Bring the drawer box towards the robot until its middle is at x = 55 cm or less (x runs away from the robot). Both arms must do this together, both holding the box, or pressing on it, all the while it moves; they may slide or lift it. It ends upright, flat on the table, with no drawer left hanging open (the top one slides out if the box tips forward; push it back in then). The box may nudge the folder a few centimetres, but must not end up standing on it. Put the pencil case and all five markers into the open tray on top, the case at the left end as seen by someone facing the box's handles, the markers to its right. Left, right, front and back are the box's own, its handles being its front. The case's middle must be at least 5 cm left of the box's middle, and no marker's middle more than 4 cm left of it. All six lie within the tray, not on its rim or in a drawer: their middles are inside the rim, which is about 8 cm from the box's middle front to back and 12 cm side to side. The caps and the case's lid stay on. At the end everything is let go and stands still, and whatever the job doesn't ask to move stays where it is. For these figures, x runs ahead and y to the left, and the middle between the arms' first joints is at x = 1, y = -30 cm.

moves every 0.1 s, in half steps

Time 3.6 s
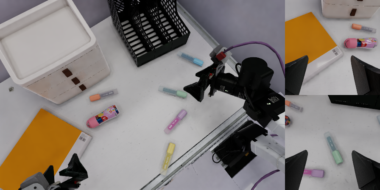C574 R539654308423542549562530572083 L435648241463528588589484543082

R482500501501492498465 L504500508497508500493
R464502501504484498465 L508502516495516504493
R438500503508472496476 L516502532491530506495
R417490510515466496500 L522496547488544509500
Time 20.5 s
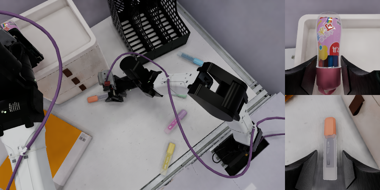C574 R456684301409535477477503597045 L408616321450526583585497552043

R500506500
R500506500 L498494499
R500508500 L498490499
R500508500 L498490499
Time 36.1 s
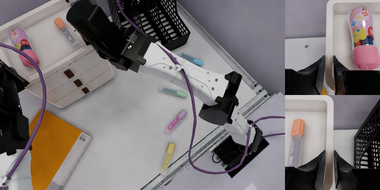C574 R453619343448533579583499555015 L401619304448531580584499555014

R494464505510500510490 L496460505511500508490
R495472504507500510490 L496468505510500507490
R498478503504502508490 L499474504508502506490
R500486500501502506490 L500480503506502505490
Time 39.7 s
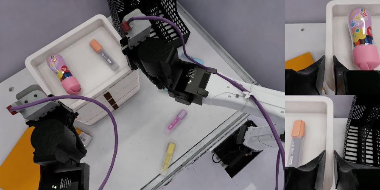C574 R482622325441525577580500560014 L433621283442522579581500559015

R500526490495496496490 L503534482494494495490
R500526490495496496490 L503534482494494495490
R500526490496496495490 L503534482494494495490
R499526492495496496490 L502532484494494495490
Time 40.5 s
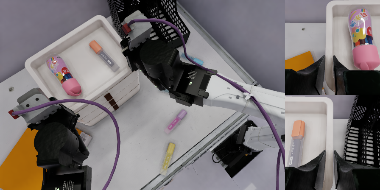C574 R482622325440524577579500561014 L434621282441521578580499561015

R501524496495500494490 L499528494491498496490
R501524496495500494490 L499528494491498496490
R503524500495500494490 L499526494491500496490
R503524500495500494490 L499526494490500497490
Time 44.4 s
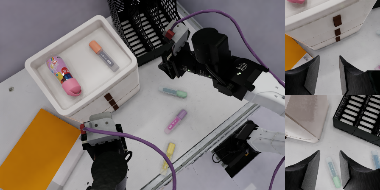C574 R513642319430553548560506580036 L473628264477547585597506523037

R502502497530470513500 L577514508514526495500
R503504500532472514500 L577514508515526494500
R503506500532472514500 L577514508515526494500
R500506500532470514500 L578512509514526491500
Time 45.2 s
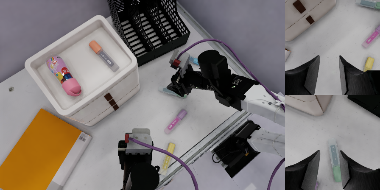C574 R521666308424558530544512589036 L493647256498555583600506498037

R492494511535476516500 L582516504514524488500
R489490514535478516500 L582518504514524488500
R488486519535480516500 L582520504512524487500
R487486520534482515500 L582522504512526487500
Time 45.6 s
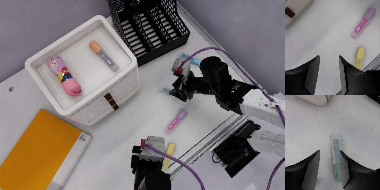C574 R524672305421556525538512592036 L502654251508558581599504487037

R486484525532484514500 L583528502511526486500
R485482526532484514500 L584534501508526486500
R483480530533486512500 L583534502507524488500
R483478530533488512500 L580530503508522486500
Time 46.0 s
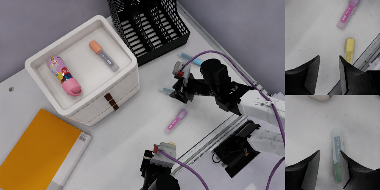C574 R524676304420556523535513593036 L511663246518561577597501476037

R483478530532488511500 L572522507510520487500
R482478531532490511500 L564518508510518487500
R483480532532490511500 L558512513512516487500
R483482532532492511500 L554508515512514487500
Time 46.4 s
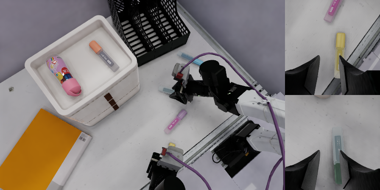C574 R524678304420556522534512593036 L516670243524562574595499469037

R483476532530492513500 L547506518512512487500
R482468534532492514500 L543502520511510488500
R481462536532492514500 L539498522513508490500
R481460536532492511500 L537498520513508490500
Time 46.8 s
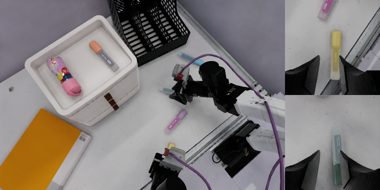C574 R524679304420555522534512593036 L519673242527563573594498467037

R482462534532492511500 L534500521513508490500
R483464532530492510500 L530502523513506490500
R483464532527494510500 L529500524513506490500
R485468526523494510500 L529500524513506490500
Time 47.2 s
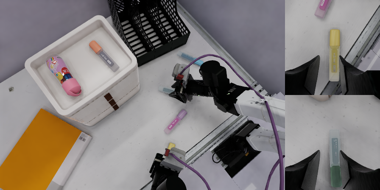C574 R524678305419553523532508594036 L519675242528563573594498466037

R487474520518496509500 L528494526514506491500
R489480514512498507500 L526488525514504491500
R493486510506500505500 L526484525514504491500
R498494503 L526482525514504491500
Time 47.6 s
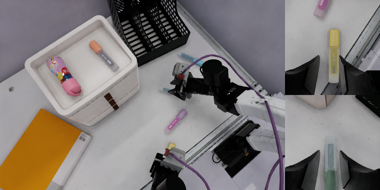C574 R522675308416548526530501595036 L519677242528563573594497466037

R500498500 L525484524513504492500
L526484522512504491500
L522486521512504491500
L518482519510504493500
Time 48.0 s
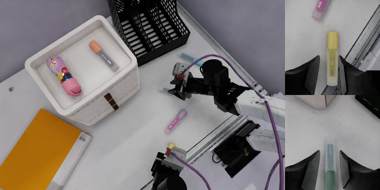C574 R522675308416548526530501595036 L521677243530561573594497465037

L515480516510504493500
L510484513508502496500
L507490508
L502496504
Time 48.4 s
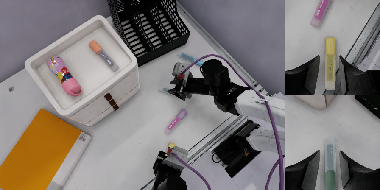C574 R522675308416548526530501595036 L523675245532557575593495464037

hold
hold
hold
R500512500498500499512 L501512498499500502510
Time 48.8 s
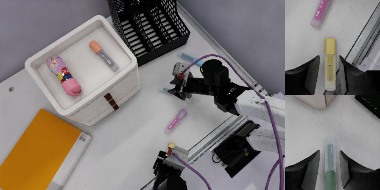C574 R522675308416548526530501595038 L523675245532557576593496464038

R500526500498500499512 L502522497500500500510
R500534500498500499509 L502530497500500500508
R500540500 L500532497
R501538496 L498528496
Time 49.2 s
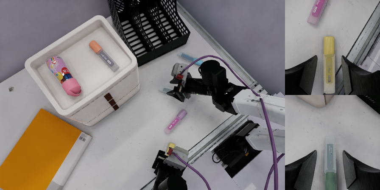C574 R522677308416549526530502595048 L523679245532558575593496463046

R500532497 L498520499
R500528497 L498516499
R501526498 L498516499
R502528497 L497518498
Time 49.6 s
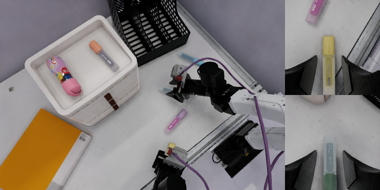C574 R522681308416548526530502595048 L524681245533557575593496463046

R501528496 L498520496
R501528496 L497520498
R501528496 L497520498
R501520496 L497514498
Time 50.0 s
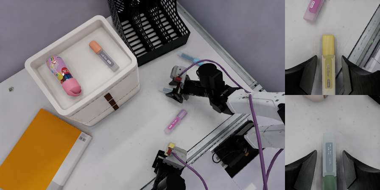C574 R522684308416548526530502595048 L524684245533557575593496463046

R502516494 L495508496
R502512494 L497504498
R503512492 L495504496
R503514492 L495504496
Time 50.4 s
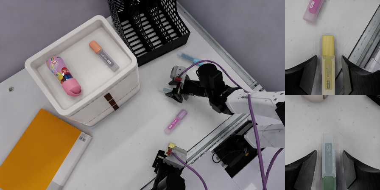C574 R522684309416547526530501595048 L524684245533557575593495463046

R503514492 L495506494
R503514492 L496506495
R502510497 L497504498
L498500499
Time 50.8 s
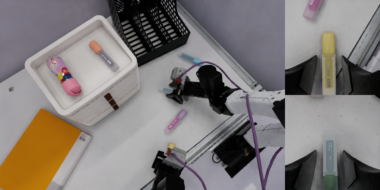C574 R522685308416548526530502595048 L523685244533557575593496463046

hold
hold
hold
hold
hold
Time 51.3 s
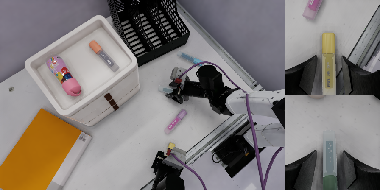C574 R522685308416548526530502595048 L523685244533557575593496463046

R500500500501500498460
R501500498501500498460
R501500498501500498465
R501500498501500498477
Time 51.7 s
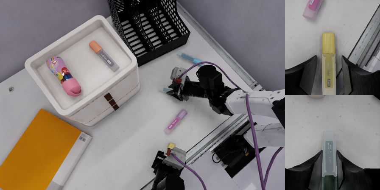C574 R522685308416548526531502595024 L523685244533557575593496463046

R501500498500500500477
R500498497500498500477
R500480497
R498460499
R490424510502504501490
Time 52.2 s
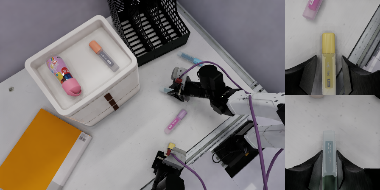C574 R523683308417549526531502595024 L523685244533557575593496463046

R479392524502508504490
R468370539502514504490
R469366542498518503490
R472372537492522501490
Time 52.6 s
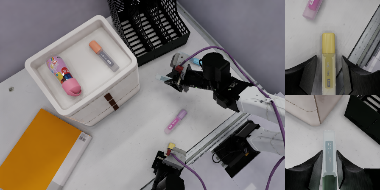C574 R517662314415542533535497594024 L523685244533557575593495463046

R478378536490524500490
R480376533487526500490
R480372533489528502490
R477366530490528503490
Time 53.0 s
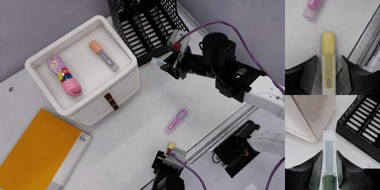C574 R512641320418541541544499590024 L523685244533557575593495463046

R474364528493528502490
R466370525492528501490
R462384524490530500490
R451408516487530500490
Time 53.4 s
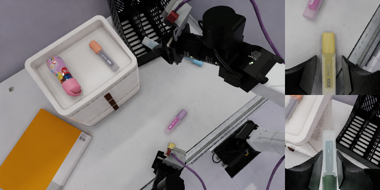C574 R504618323421537549552500585024 L523685244533557575593495463046

R444426508486528499490
R439448502487526498490
R436462499487524498490
R434478498490524497490
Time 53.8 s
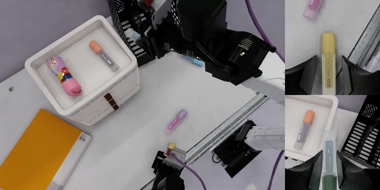C574 R492608322425539553559504581024 L523685244533557575593495463046

R432486497491524498490
R429492494493522500490
R428494493493522500490
R426498495494522501490
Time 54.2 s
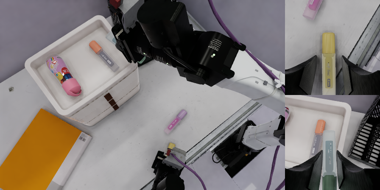C574 R481608319428542555563505578024 L523685244533557575593495463046

R426502495494522501490
R429510494494522501490
R430514493494522501490
R438518493496522502490
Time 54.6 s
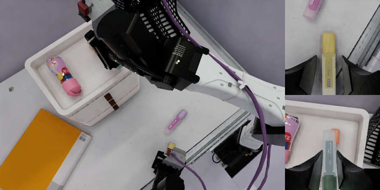C574 R465611315432545558567506574024 L523685244533557575593495463046

R442520494496520502490
R455520496496520502490
R462518501498518503490
R473514502498518503490
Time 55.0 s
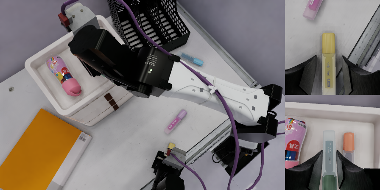C574 R457616313435546561571507570024 L523685244533557575593495463046

R478512503499516502490
R482508504499514502490
R486508505499512502490
R491510506499512502490
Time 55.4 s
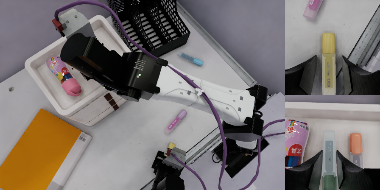C574 R454619312438548563574507567024 L523685244533557575593495463046

R492508507499510502490
R491506506499510502490
R491506506499510502490
R494508505499508502490
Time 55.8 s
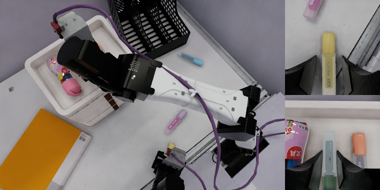C574 R452622312440549563575507566024 L523685244533557575593495463046

R496510505500508500490
R500506507502508501490
R500504507502508501490
R500504507502506501490
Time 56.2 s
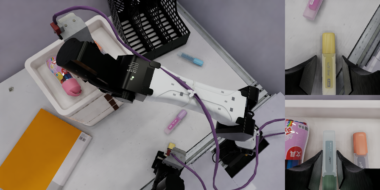C574 R452622312440549564575507565024 L523685244533557575593495463046

R500504507499506502490
R500504507499506502490
R500504507499506502490
R500504507
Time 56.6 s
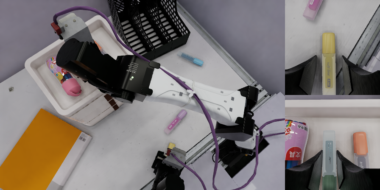C574 R452623313441549564576508564024 L523685244533557575593495463046

R501502506
R499498504
R500494503
R500492503
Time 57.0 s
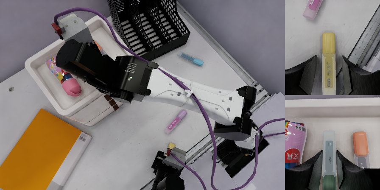C574 R452624313442549565577508563024 L523685244533557575593495463046

R502492501
R500494500
hold
hold
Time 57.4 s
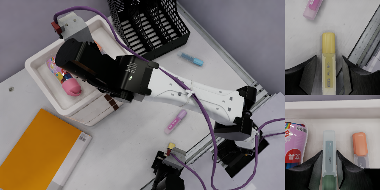C574 R452623313441548565577508563024 L523685244533557575593495463046

hold
hold
hold
R500500500501500498514 L500498500500500500460
R500500500501500498513 L499498502500500500460
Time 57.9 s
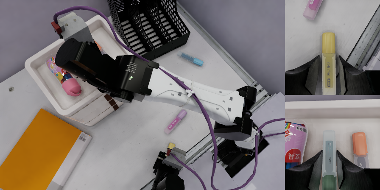C574 R452623313442549565577508563024 L523685244533557575593495463035

R500486500503500502512 L499498502500500500466
R502472501506500505500 L500498503500500500477
R502446501511500508500 L502498501500500500477
R500420500516500512500 L502498501500500500477
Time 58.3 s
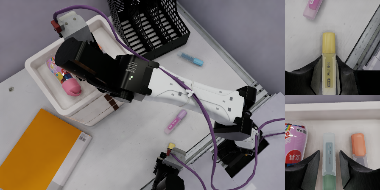C574 R452620314442547566578508562036 L523685244532558575593496463024

R521412508516496512500 L500476503
R544426515512492507500 L498456506500498500490
R565452524506490499500 L494430518503492500490
R573446530504488501500 L492412534507488498490
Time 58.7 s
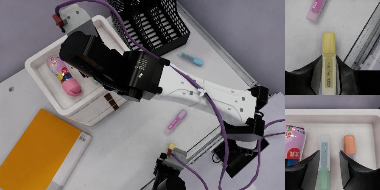C574 R457615315441545567577506564036 L523679245532557576593496464024

R562440531504488505500 L486426535506486499490
R555446524504486505500 L474436538502482501490
R546458515504484505500 L466442539500480503490
R549470512500484503500 L464434545502478501490
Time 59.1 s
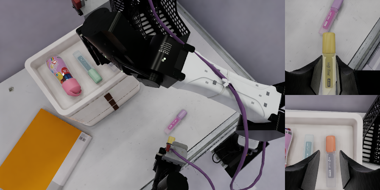C574 R466611321440545566576505565036 L520668250527555579595497470024

R537472508502486504500 L472446537503482500490
R538466509502486507500 L472440537506482499490
R541466508504486505500 L470440537504482501490
R550470513502486504500 L464428545504478501490
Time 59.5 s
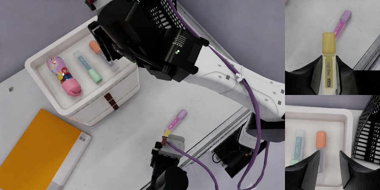C574 R472611323439547564574504567036 L517660256520553582597498478024

R540466510504488505500 L470438540506482499490
R541468508504486505500 L468436539507480498490
R542474507504486505500 L465440536506480499490
R550480510502484504500 L459428544506478499490
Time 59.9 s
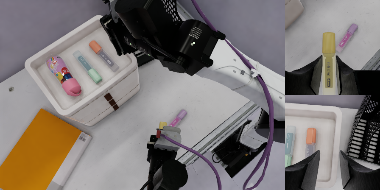C574 R479611326439549562573504569036 L512650261513550585599498486024

R538476509504488505500 L468438539507482498490
R538474509505486506500 L468442539506480499490
R536478505505484506500 L465450536503480500490
R548486509505484504500 L459438544503478500490
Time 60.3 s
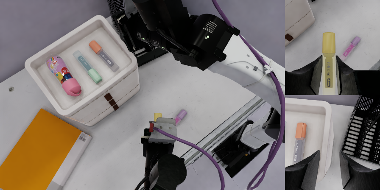C574 R485612329438550560571504570036 L508639267507546588600497494024

R538480509505488506500 L467454540503482500490
R535482506505486506500 L464462541502480501490
R532486504505484506500 L463470540499480502490
R541498508505484504500 L458458549499476502490
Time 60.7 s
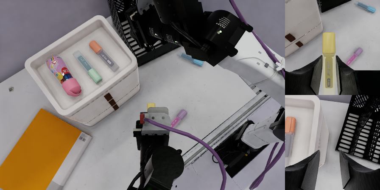C574 R491613332437551559570503571036 L504630271501543590600497501024

R532492507506486505500 L464466541502480501490
R531492506506486505500 L462464541502480501490
R528494503507484508500 L459468542502480501490
R538504506505484506500 L450456553502476501490
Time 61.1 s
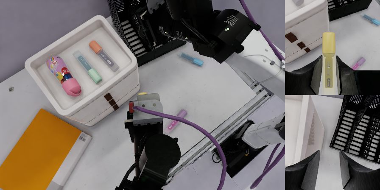C574 R498617335437553557569503573036 L497621278491540591599497511024

R546512512505484504500 L444452561504474498490
R546514512506482505500 L442456561503472500490
R532508507506482505500 L450474550500476500490
R536516505506480505500 L449486552500476500490
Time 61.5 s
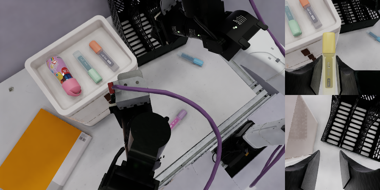C574 R506623338438556555567502574036 L489611286481536591597495523024

R540520507508480503500 L446492555500476500490
R548532509508478503500 L438490563500474500490
R552538511508480503500 L434490568501474498490
R547538510509478504500 L431496568501474498490
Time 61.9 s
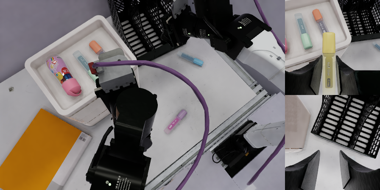C574 R515633341438559552565502576036 L481607294471535589594494533024

R544536508509478504500 L432502567501474498490
R544536508511476506500 L432508567501474498490
R542536507511476506500 L432514567501474498490
R544538505511476506500 L434522561501474498490
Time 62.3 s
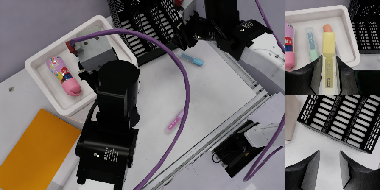C574 R524642344437561549562502578036 L472605302462533586590492543024

R541538506511478506500 L437526558501476498490
R539540504511478506500 L447532550500478497490
R540544503510478507500 L455534544500480497490
R540548503510478507500 L465536536500482497490
